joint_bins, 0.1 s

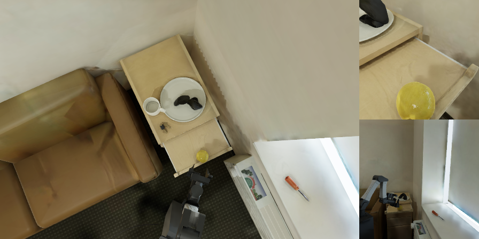R joints 7 127 34 68 1 0, 425 48 41, 90 9 -43, 11 -99 0, 74. Camera 465 198 1503, 11 5 -99, 42 -91 0

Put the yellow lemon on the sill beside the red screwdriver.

128 128 128 129 128 128 255
